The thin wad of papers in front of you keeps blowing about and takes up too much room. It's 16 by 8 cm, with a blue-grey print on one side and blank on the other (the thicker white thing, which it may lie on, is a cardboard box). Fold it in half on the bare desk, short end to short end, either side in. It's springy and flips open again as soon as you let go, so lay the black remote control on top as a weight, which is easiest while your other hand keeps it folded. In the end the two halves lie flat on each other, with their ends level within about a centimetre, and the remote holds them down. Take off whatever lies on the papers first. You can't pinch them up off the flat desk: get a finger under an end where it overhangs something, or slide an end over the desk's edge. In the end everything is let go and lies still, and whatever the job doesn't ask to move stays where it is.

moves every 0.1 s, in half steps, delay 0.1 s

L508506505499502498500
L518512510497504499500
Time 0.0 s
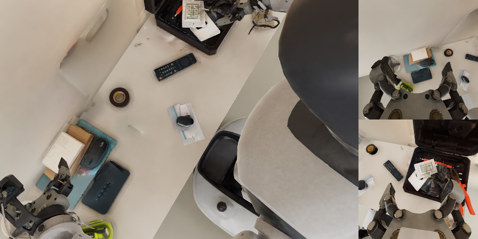C581 R529699372423560520529505596121e627683301 L417659240443559557572503569121e501669164

L536526520494510499500e512478464
L551536527493514497500e514472455
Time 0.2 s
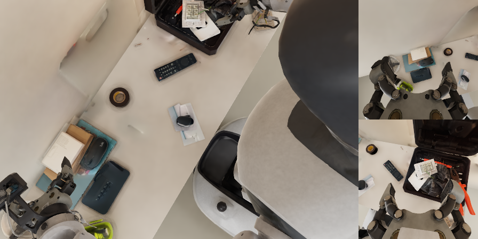C581 R529699372423560520529505596121e627683301 L420661242445560558574503567121e502668161

L557544525490516495500
L559542529491516496500
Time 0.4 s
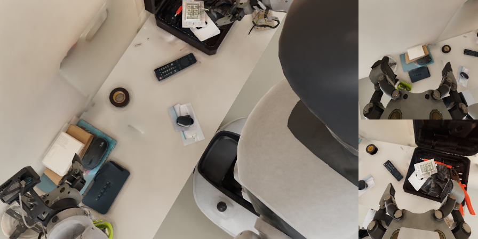C581 R529699372423560520529505596121e627683301 L425665245449563559578504563121e504666158

L557540530491516496495
L558540532491516496495e506478472
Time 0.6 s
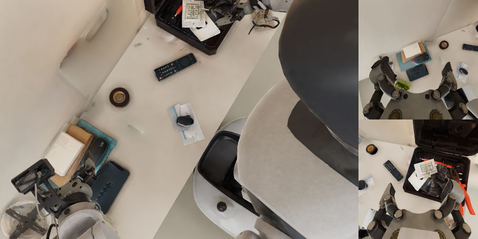C581 R529699372423560520529505596121e627683301 L431669248453565560581505558120e505666157

L557540530491516496494e502472470
L561544528491516496500
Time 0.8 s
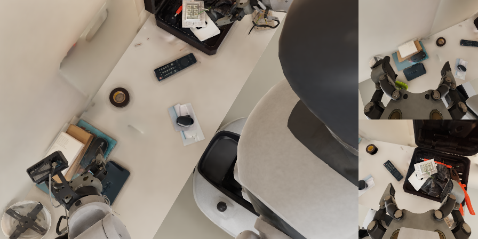C581 R529699372423560520529505596121e627683301 L435672250456567560583506555116e505664155

L559544529491514496500
L559542529491516496500
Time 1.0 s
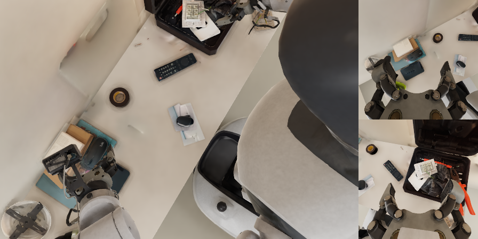C581 R529699372423560520529505596121e627683301 L440676253460569560586507550114e505663154

L559540529492516495500e494486490
L559540529492516495500e492486491
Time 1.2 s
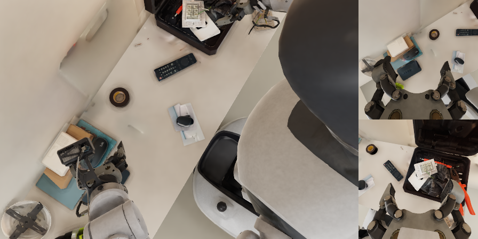C581 R529699372423560520529505596121e627683301 L446680256464571560589507546114e505663153

R497502495501498497500 L558542527491516496495
R492502491501496497500 L557540530492516498495
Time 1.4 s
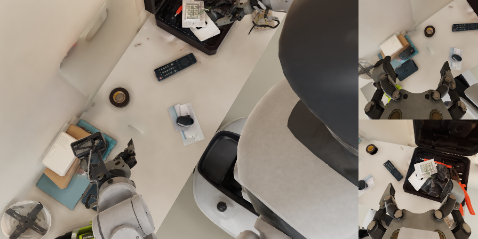C581 R529700372423560520529505596121e627683301 L453685259469574559592507539113e504662153

R477506475502486492491 L557538530492516498494
R465510461503480486491 L557538530492516495500
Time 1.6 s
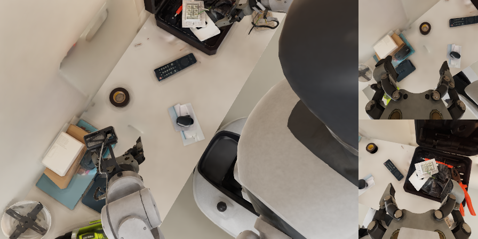C581 R528700370423562519527504596119e626684302 L457688261471576559593508536109e504662154

R454512451505474485487 L555538531492516495500
R450512449505472485492 L555540531493516497500e485506514
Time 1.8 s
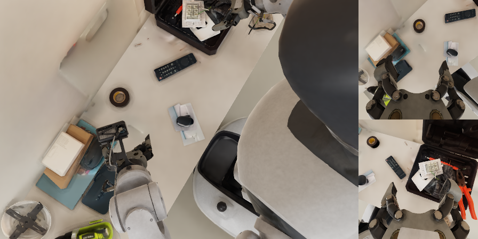C581 R525702366426566514520502598112e626684305 L462692264476578558595507530107e503663155

R450518449504472483487 L556542528493514497500e484506515
R450520449504472483491e487496572 L555544527491514496500
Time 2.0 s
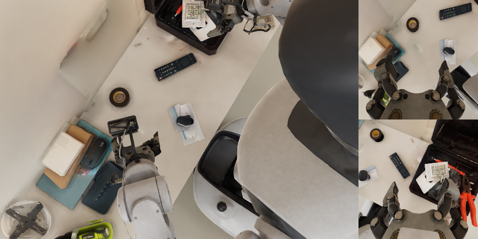C581 R520703361429570507510500599105e624685310 L468696267479579557597507525107e502664157

R453524449504472483487e489492579 L554542529491516496495
R457530451505472482492 L554542529492516495495
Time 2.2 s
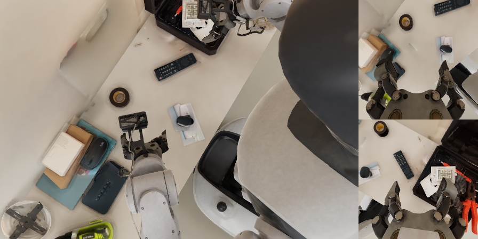C581 R514706354433575500498499600095e622684318 L474702270484582555598507519106e501666159

R458534453505472482487 L553542528492516495495
R458536456504472483491e463490571 L553544528492514495500
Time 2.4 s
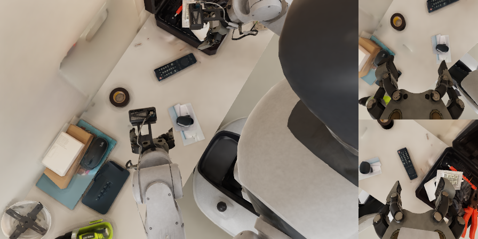C581 R510710349438579495489498599088e619684324 L480706273488584554599506513102e501668163

R461544458504472483487e465486575 L553544530492514495500e487514532
R467550467507472481492 L554546529492516495500e484512531
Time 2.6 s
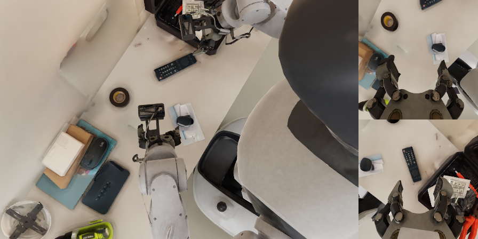C581 R506714345444582490479498598080e615683330 L485711276492585552600504508101e500670166

R473558472504472481487 L551544527492516498500
R477560479503474482491e455488548 L551546527492516498500
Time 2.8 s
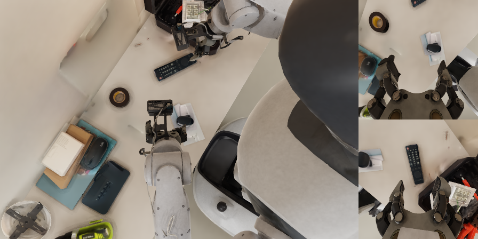C581 R504720342451586486469498595073e611683335 L490715278495587550600504503101e499672169

R485562488502478485488e467482549 L549548525492514495494
R494556499506480487492 L542544521493512497494
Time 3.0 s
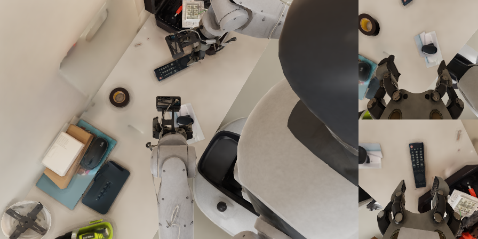C581 R502726340457588483461499592065e607682339 L495720281499588548600503497099e500674172

R498538501504486491495 L529532515494510499500e490504521
R497524499502494496500 L522526512496508498500e485500517
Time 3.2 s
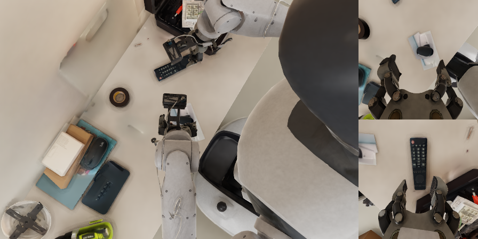C581 R502730340460590482457499590061e605681341 L497723282501589546600502495096e500675174

R497518499e500486522 L515526509496508498500
R501518497e502484525 L516526506496506498500
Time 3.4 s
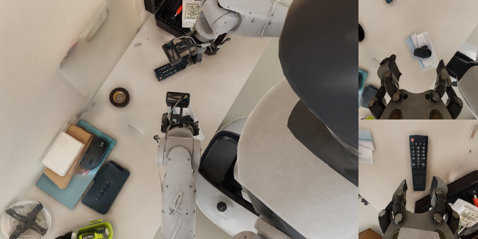C581 R501732339461590481456499590061e605680342 L500726283503590544600501491096e498675176

R503516505501498497500 L514520507497504499500
R502512503 L512516507497504499500
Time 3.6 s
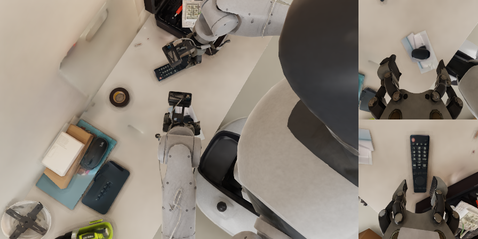C581 R502734340462591482456500590061e605679344 L501728284504590543599501490096e499676177

R500506500 L508510505
R500506500 L504510502e486494504
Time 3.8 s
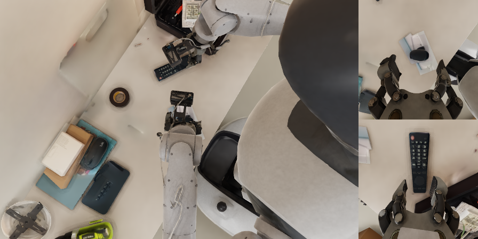C581 R502735340462591481456500590061e604679344 L502729284505590543599500489096e498676178

R500508500e500490514 L504510502500504500500e484494505
R500508500e501488516 L501512502
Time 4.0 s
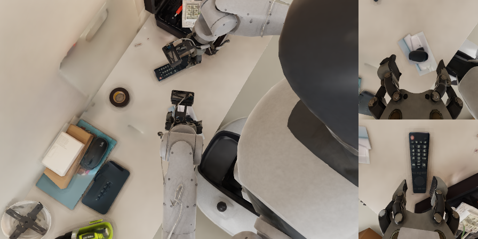C581 R502735339462590481456500590061e605678345 L502730285505590543599500488096e497675179

R502506503 L504512502497502499500
R501506502 L504512502
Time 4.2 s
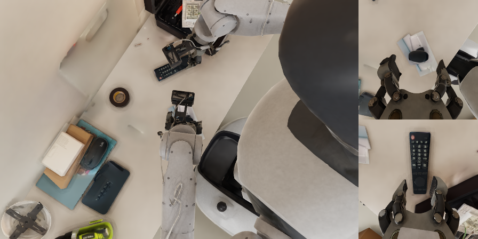C581 R502736340462591481455500589061e605678346 L503731285506591542599500487096e497675179

L504506502
hold
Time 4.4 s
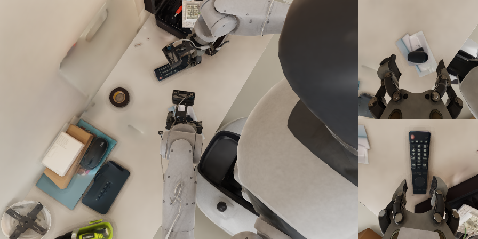C581 R502736340462591481455500589061e605678346 L503732285506591542599500487096e497676179

hold
hold
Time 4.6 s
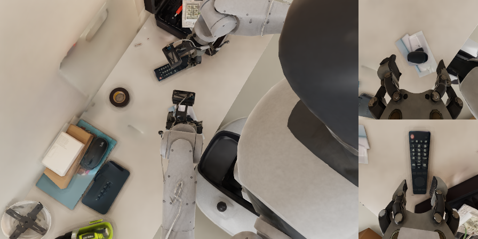C581 R502736340462591481455500589061e605678346 L503732285506591542599500487096e497676180

hold
L498504501500502500495
R501502502 L498510501500504500495
L497512502
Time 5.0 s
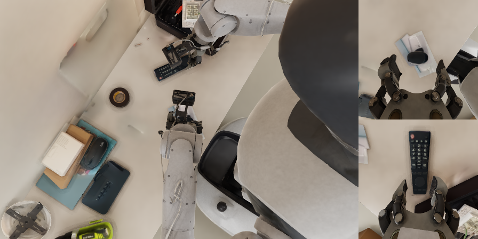C581 R502736340462591481455500589061e605678346 L503732285506591542599500486093e497676180

R501502502 L498510501
R501506502 L499508503
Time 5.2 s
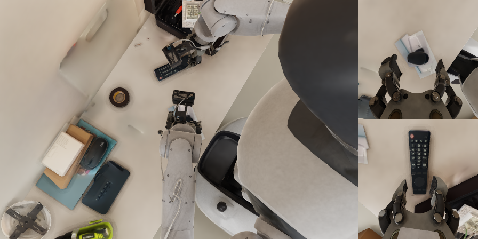C581 R502736340462591481455500590061e605678346 L503734285506591542599500485091e497676180

R501508502 L499510503
R503510501 L499512503
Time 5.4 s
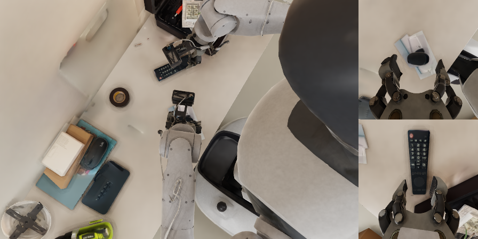C581 R502737340462591481456500590061e605678346 L503735285507591542599500485091e497676180

R503506501e501492509 L500510500
R503508501e502492511 L500510500500500500494
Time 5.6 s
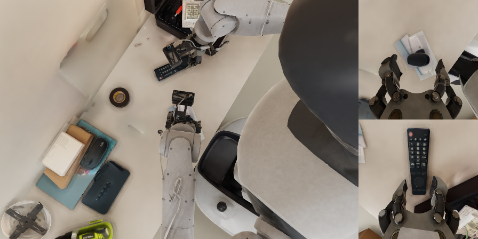C581 R502738340462591481455500590061e605678346 L502736286506591542599500485091e497676180

R502508503 L500510500500500500494e494496502
R502510503 L500512500e494496502
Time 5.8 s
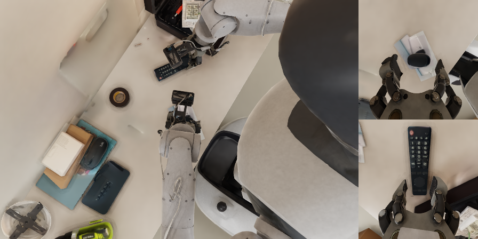C581 R503739340462591481455500589061e605677347 L503737286506591542599500485086e497676180

R501506502 L497510499
R501506502 L499510498
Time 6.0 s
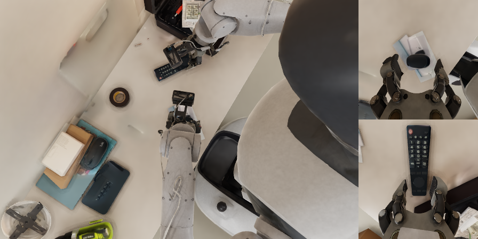C581 R502739340462591481455500590061e605677347 L503737286506591542599500485086e497676181

R500506500 L499510498
R500506500 L500510500
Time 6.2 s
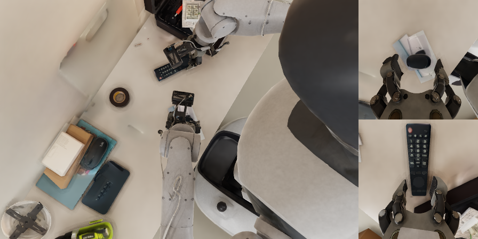C581 R503740341462591482456500590061e605677347 L502738286506591542599500485086e497676181

R499504498 L502510499
R499504498 L502508499
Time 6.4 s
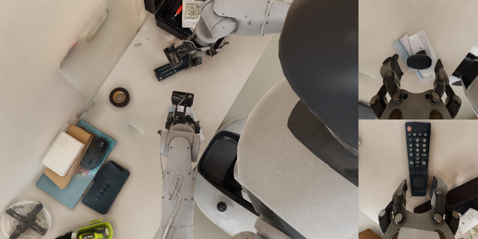C581 R503740341462591482456500590061e605677347 L502739286506591542599500485086e497676181

R501502497500500500460 L502504499500502500460
R501502497500500500460 L502502499500500500460
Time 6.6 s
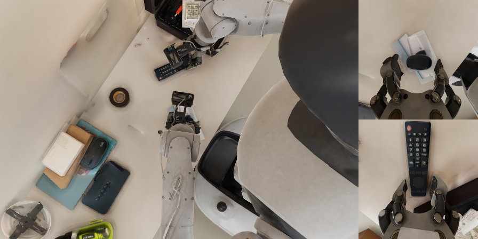C581 R503741341462591482456500590049e605677347 L502740286506591542599500485074e497676181

R498500497500500500460 L502502499500500500460
R498500497500500500460 L500502500500500500460
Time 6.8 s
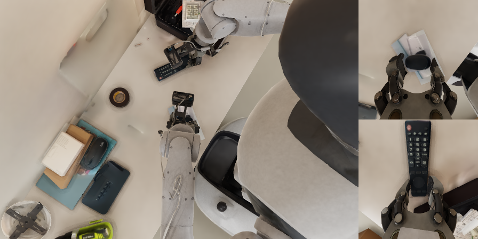C581 R503741341462591482456500590044e605677347 L502740286506591542599500485063e497676181

R499500498500500500460 L502500499500500500460
R499500498500500500460 L502500499500500500460
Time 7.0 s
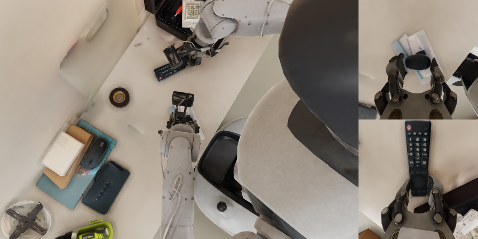C581 R503741341462591482456499590044e605677347 L502740286506591542599500485063e497676181

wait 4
L500494500
L498486501
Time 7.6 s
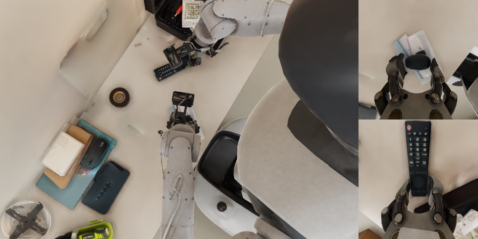C581 R503741341462591482456499590044e605677347 L503740286506591542599500485063e497676181

L483474511500504500490
L469466522500506500490
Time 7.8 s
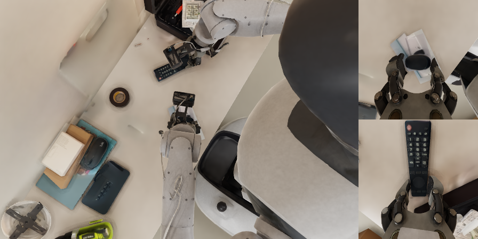C581 R503741341462591482456499590044e605677347 L503738286508591541599499483063e496676181

L449470535501508502490
L442482542501510502490
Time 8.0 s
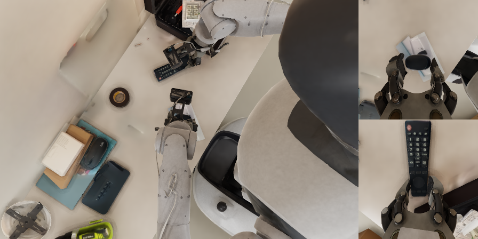C581 R503741341462591482456499590044e605677347 L499735289510591540598499480063e493675184

L432490546501510502490
L432494546501510502490
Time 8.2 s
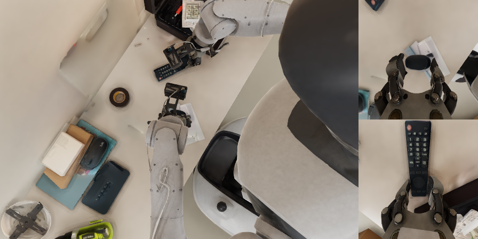C581 R503741341462591482456499590044e605677347 L495735291511591540597499477063e491675187

L432494546501508502490
L435494547501508502490
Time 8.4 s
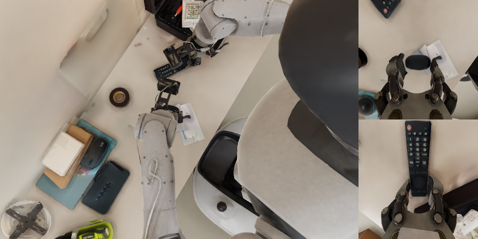C581 R503741341462591482456499590044e605677347 L487735296512591539596499472063e488673193

L436498548503510501490
L436502545503510501490
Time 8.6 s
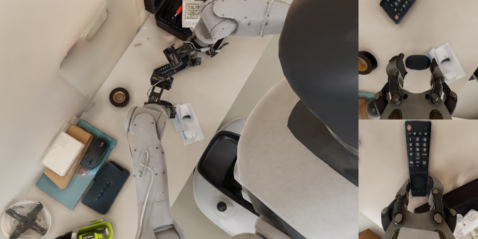C581 R503741341462591482456499590044e605677347 L482735301514591539595499468063e485672198

R500496500 L445512537501508502490
R500492500 L454520532501508502490
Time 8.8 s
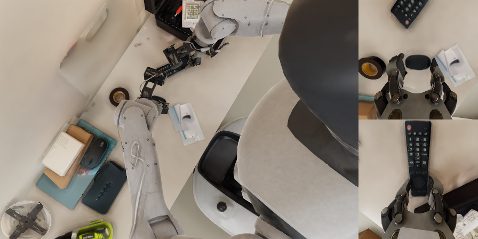C581 R503741340462591482456500590044e605677347 L476736305515591539594499465063e484671203

R507482496500498500490 L474522519
R512472490500496500490 L485518510
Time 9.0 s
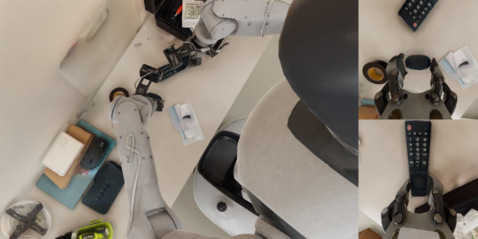C581 R503740340463591481455500589044e606677347 L473739306516591539593500463063e483670206

R528476477500492500490 L496508505500500500527
R541486467500490500490 L497502502500500500527
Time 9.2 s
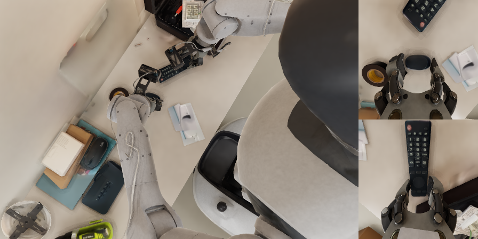C581 R505737338463591481453500588044e608676348 L473740307516591539593500463065e483670207

R551494460502488499490 L497490502500500500524
R552494459502488499490 L497478502500500500506
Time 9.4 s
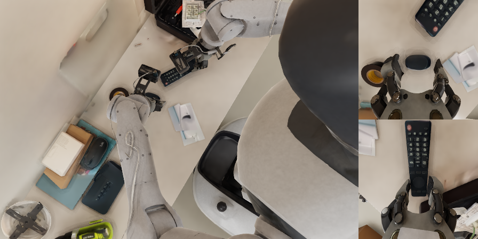C581 R509737334464591480450500587044e610675348 L473740307516591539593499463086e483670207

R552494459502488499490 L504454502506504498500
R555496463502488499490 L507436500511506498500
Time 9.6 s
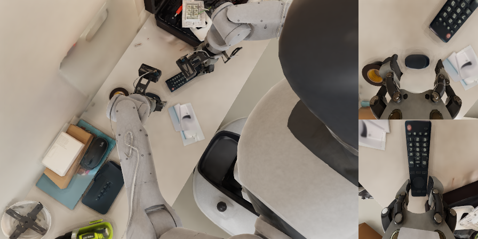C581 R515736329466592478446500584044e615673348 L474737307517590539592499462088e482670206

R558496465502488499490 L520444494520514494483
R561496468501488497490 L534460490528520492483
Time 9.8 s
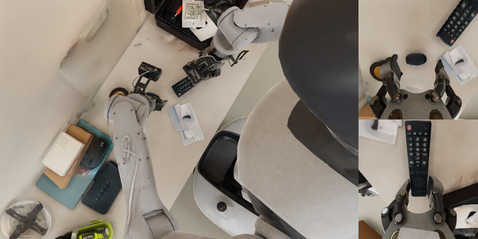C581 R519736326467592478443499582044e619671348 L475732307520588543591499459086e482669203

R562498470501488497490 L540480481529520489475
R560498471502488499490 L543486482529520489484
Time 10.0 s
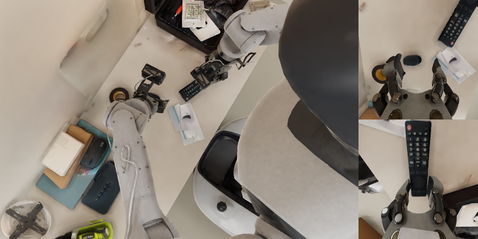C581 R527736322469592476439500579044e624668349 L481728305528581552587501450068e482669197

R560500471502488499490 L545496481529520489478
R560498471501488497490 L545502481529520489485e493486459
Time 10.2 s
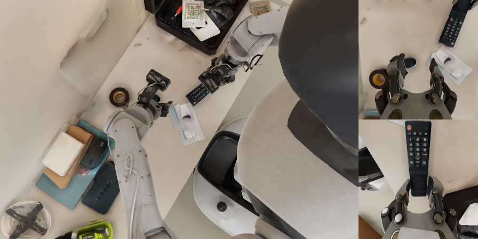C581 R532736319470592476435499576044e627664350 L486727304536574558583504444054e483669192

R545498481501490497490 L546506480529520489478e486480466
R529498489502494499490 L543508477525522491485
